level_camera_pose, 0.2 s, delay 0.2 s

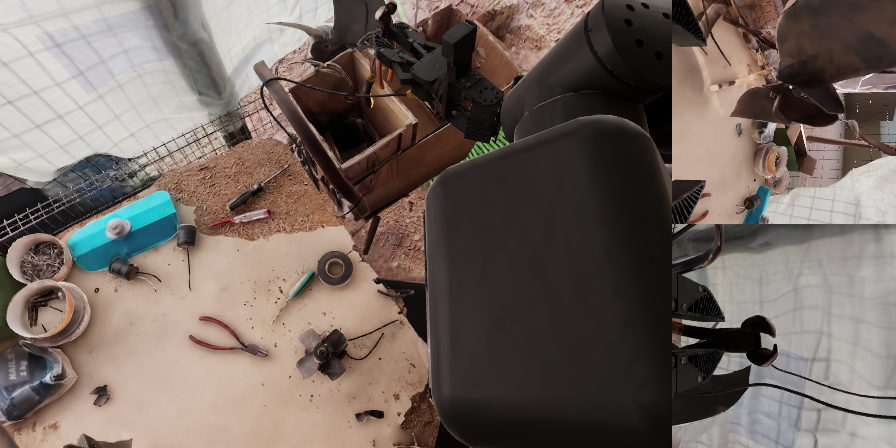R 93 610 601, -60 15 78, 78 -8 62, 26. L -107 630 -155, -93 25 27, 27 -1 96, 108. Camera 816, 0 94 35, 100 0 0
R523653400440515578578492562026 L473657211407525527527499596108

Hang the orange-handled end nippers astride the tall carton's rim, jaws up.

R525654403443510582581491558000
